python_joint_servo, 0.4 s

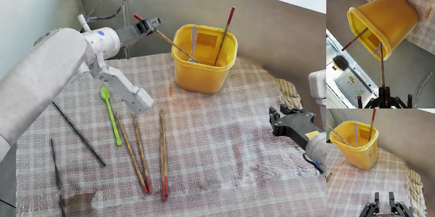R joints -1 66 -26 -129 79 22 -39, 437 -239 159, 81 15 -57, 15 -99 -4, 19. L joints -78 30 85 -67 40 -22 -19, 647 11 216, 56 -63 -53, 7 68 -73, 5. Camera 140 52 853, 44 -6 -90, -14 -99 0
right.servo_j([-0.018, 1.154, -0.451, -2.247, 1.372, 0.384, -0.686])
right.gripper.move(0.019)
left.servo_j([-1.361, 0.519, 1.492, -1.175, 0.690, -0.375, -0.335])
left.gripper.move(0.005)

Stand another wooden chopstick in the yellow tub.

right.gripper.move(0.020)
left.servo_j([-1.528, 0.110, 1.673, -0.822, 0.927, -0.635, -0.369])
left.gripper.move(0.000)
